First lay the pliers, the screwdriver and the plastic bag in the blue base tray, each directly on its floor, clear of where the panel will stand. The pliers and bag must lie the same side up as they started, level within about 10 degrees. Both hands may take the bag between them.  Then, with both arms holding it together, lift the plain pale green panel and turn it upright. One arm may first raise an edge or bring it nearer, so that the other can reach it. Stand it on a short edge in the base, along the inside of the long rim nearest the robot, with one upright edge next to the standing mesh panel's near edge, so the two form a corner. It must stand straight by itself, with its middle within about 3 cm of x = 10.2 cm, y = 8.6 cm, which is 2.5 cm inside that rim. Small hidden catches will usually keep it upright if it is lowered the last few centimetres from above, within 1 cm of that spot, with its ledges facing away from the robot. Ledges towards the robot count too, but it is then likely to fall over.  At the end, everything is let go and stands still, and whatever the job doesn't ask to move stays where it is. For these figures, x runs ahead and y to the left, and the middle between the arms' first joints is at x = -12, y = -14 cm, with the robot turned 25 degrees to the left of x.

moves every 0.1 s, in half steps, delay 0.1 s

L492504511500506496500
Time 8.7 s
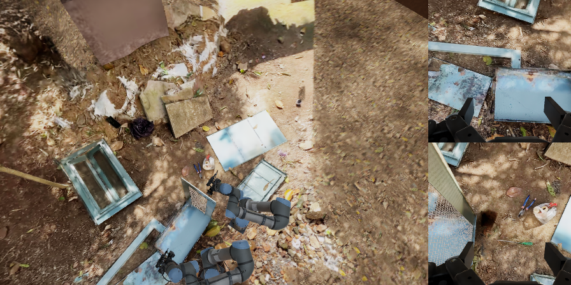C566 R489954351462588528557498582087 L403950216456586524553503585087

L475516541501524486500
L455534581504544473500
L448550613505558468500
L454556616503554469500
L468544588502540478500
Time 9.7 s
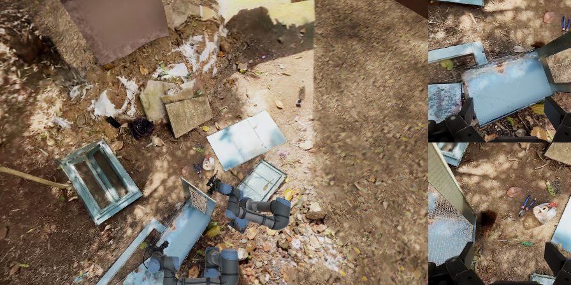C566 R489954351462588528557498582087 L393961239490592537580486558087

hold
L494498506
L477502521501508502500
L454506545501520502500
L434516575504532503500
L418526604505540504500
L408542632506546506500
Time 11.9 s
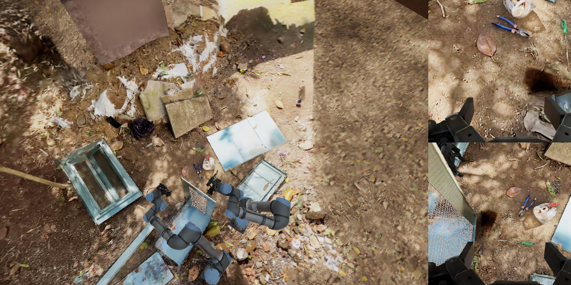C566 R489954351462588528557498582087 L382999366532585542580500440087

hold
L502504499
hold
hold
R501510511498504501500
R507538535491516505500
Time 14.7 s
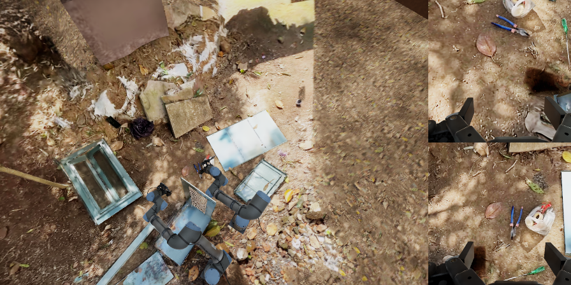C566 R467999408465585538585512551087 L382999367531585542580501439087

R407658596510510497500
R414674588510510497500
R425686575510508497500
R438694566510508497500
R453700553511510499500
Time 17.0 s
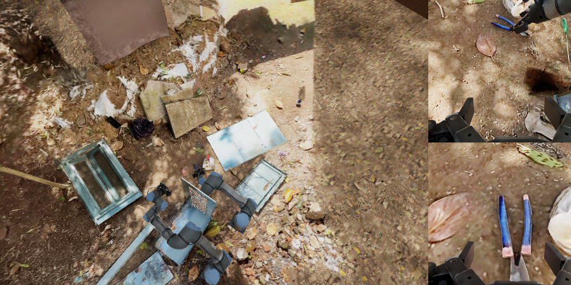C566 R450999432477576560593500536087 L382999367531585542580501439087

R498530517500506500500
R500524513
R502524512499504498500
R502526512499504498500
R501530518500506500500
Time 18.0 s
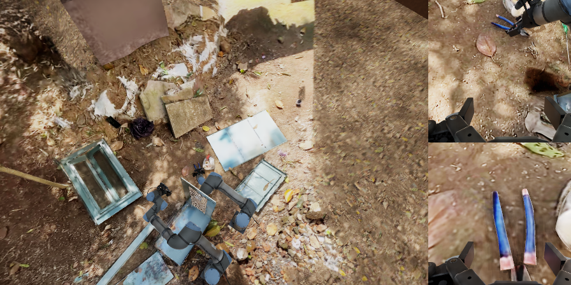C566 R450999438481576562596500529087 L382999367531585542580501439087

R501522511
R501520511500504500500
R500518509
R502514508
R500510504
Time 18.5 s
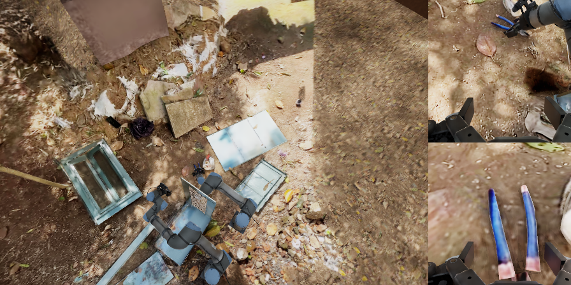C566 R450999440483576562596500527087 L382999367531585542580501439087

R500508504
R501504502499502498460
R503502501499502498460
R500500500500502500460
R496498502501500502460
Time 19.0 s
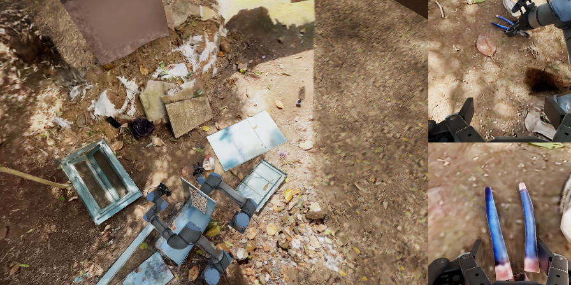C566 R450999441484577562597499526059 L382999367531585542580501439087

R496498502501500502460
R498500501500500500460
R500500500500500500460
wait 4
R496488497
R493476495
R490466494
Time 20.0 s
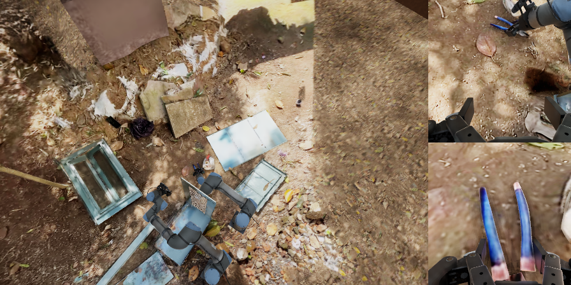C566 R450999440484577562597500526059 L382999367531585542580501439087

R486464496
R489466497
R486464496
R488464495
R486464496
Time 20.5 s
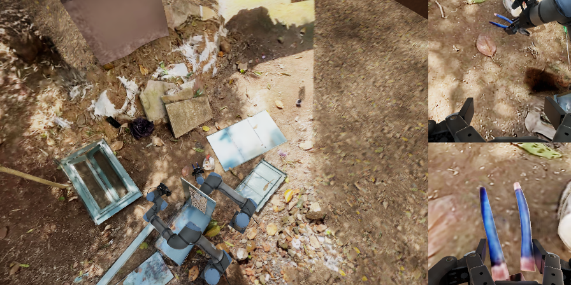C566 R448999439484577562597500526059 L382999367531585542580501439087

R492476498
R496486500
R498496501
R498496501
R496494502
R496494502
R496494502
R496494502
R496494502
R498496501
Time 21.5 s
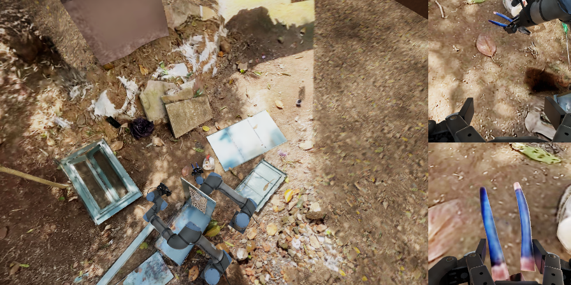C566 R447999438484577562597500526059 L382999367531585542580501439087

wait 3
R497500499499498498490
R492500498496494497490
R483502493494486494490
R472502490493478492490
R465502485492472489490
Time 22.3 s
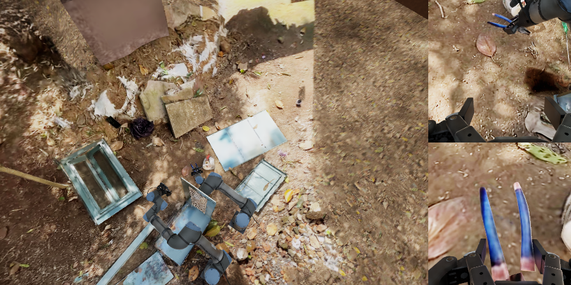C566 R445999437482578560595498531059 L382999367531585542580501439087

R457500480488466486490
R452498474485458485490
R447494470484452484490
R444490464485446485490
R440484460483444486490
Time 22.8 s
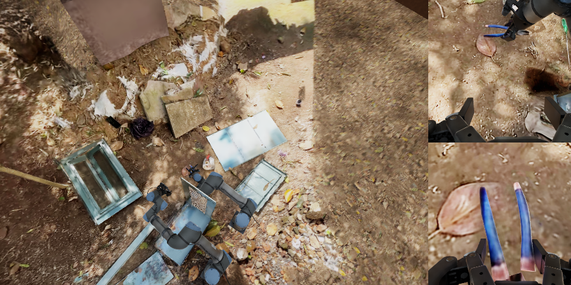C566 R433999431475587542578492563059 L382999367531585542580501439087

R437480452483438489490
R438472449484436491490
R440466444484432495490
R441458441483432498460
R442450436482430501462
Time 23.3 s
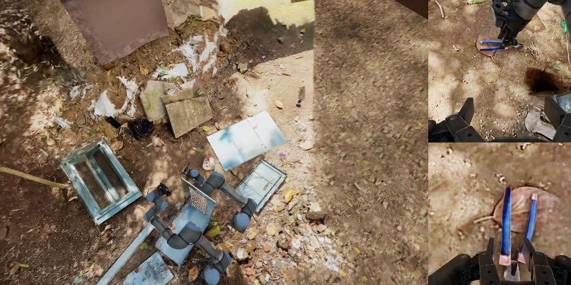C566 R419999419465593514536499593022 L382999367531585542580501439087

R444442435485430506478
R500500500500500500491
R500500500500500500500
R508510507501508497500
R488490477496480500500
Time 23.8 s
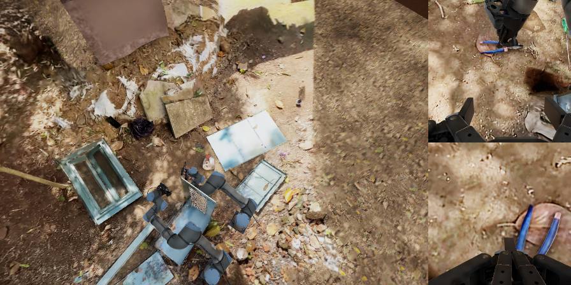C566 R414999413463593502515504599000 L382999367531585542580501439087

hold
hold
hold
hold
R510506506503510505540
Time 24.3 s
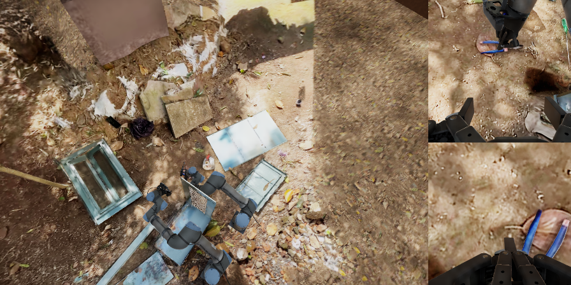C566 R414999413463593502515504599000 L382999367531585542580501439087

R520510512506520511540
R526514515507526512540
R528518514506524511540
R525518512506522511540
R525518512506520511540
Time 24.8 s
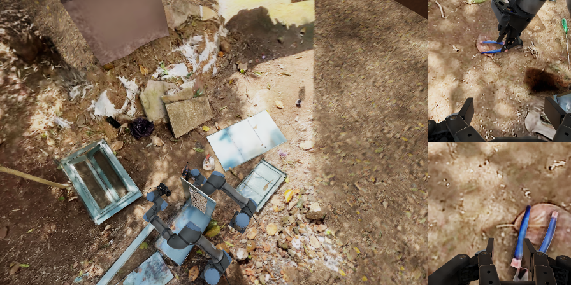C566 R418999416456589513531501595052 L382999367531585542580501439087

R523516508505518509535
R521514509504516507522
R520514507503516505509
R517514507503514505500
R517512507503514505500
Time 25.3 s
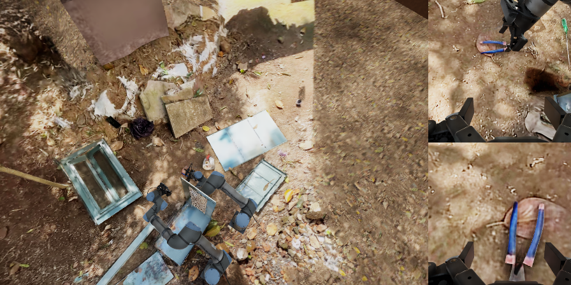C566 R421999418453585522542500591087 L382999367531585542580501439087

R515512506503512505500
R514512504503510505500
R510512501502506504500
R510510501501506502500
R510510501501508502500
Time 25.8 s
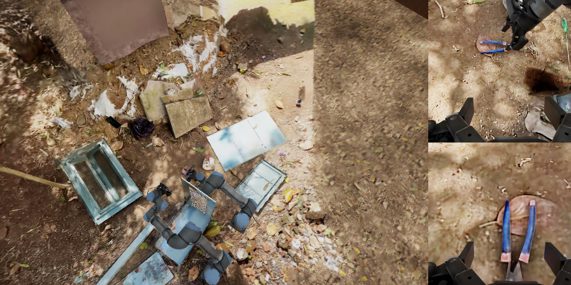C566 R424999419451583527549500587087 L382999367531585542580501439087

R510510501501508502500
R508510502502506504500
R508508502501504502500
R510510501501506502500
R510510501
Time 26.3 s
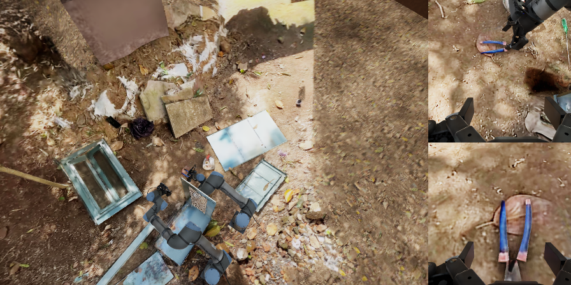C566 R425999420450581531553500585087 L382999367531585542580501439087

R508508502501506502500
R507508501
R507508501501506502500
R507510501
R507510501501506502500
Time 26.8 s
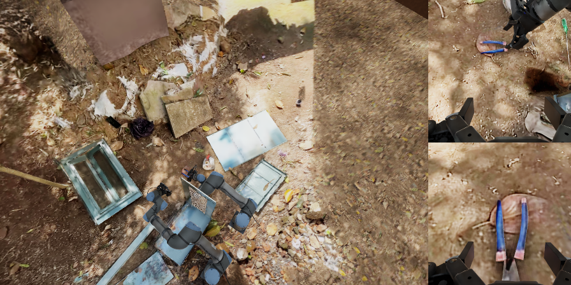C566 R426999421450580534556500583087 L382999367531585542580501439087

R507510501
R508508502501506502500
R507508501501504502500
R507508501
R505508497
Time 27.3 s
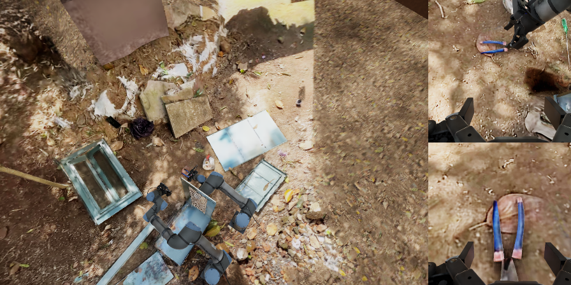C566 R427999421450579536559500581087 L382999367531585542580501439087

R504508498
R504506498
R502506499
R502506499
R502506499
R502506499
R502506499
R502504499
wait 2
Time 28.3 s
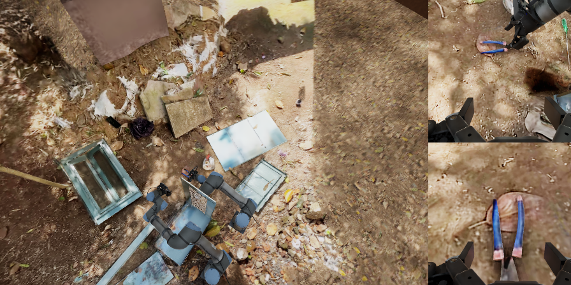C566 R427999421450579536559500580087 L382999367531585542580501439087

hold
R499512503
R496524505
R493532508
R493526508
R493524508500498500500
R493526508
